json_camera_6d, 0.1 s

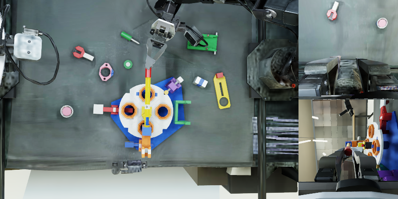R -1 -93 701, -30 95 -5, -4 4 100, 16. L -321 -97 597, 3 3 100, 0 100 -3, 26. Camera 852, 6 -3 -100
{"right": {"position": [-0.001, -0.093, 0.701], "rotation": [-0.952, -0.305, -0.026, -0.040, 0.040, 0.998], "gripper": 0.016}, "left": {"position": [-0.321, -0.097, 0.597], "rotation": [1.000, -0.001, -0.027, 0.000, 1.000, -0.030], "gripper": 0.026}}

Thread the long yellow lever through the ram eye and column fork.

{"right": {"position": [-0.001, -0.086, 0.702], "rotation": [-0.952, -0.305, -0.027, -0.041, 0.041, 0.998], "gripper": 0.000}, "left": {"position": [-0.321, -0.097, 0.597], "rotation": [1.000, 0.000, -0.026, -0.001, 1.000, -0.029], "gripper": 0.026}}
